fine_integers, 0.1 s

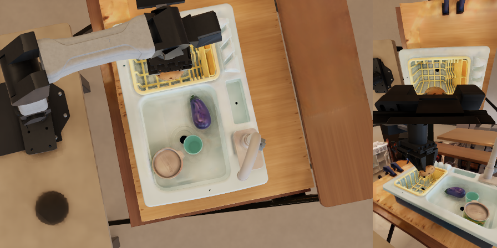R 307 5 99, -3 11 -99, 100 -4 -3, 33. Camera 295 -214 1468, 2 8 -100, 98 -20 0
30721,455,9917,-21992,-21026,-795,3317

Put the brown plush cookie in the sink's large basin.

30234,248,10801,-21929,-21152,-897,2458
